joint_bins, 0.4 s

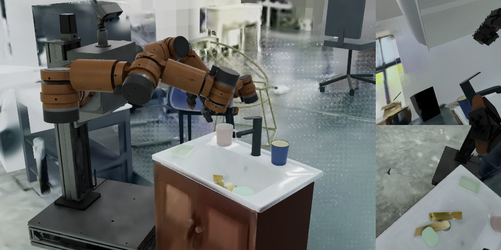R joints 2 72 124 23 -118 -88 87, 408 -84 255, -53 1 -85, -33 -92 19, 100, tips -95 -62 158, -141 -169 150, -115 -189 151, -38 -91 42, -19 -109 35. L joints -108 -61 -102 83 -110 -108 12, 460 189 157, 80 -59 12, -59 -75 30, 121, tips -93 57 161, -155 184 141, -132 207 138, -37 90 43, -19 109 35. Camera 942 -1677 778, -32 88 -34, 94 34 0

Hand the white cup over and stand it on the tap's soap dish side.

128 128 128 128 128 128 128 169 128 128 128 128 128 128 128 128 128 128 128 128 128 128 128 127 130 126 131 125 127 123 204 128 128 128 128 128 128 128 128 128 128 128 128 128 128 128
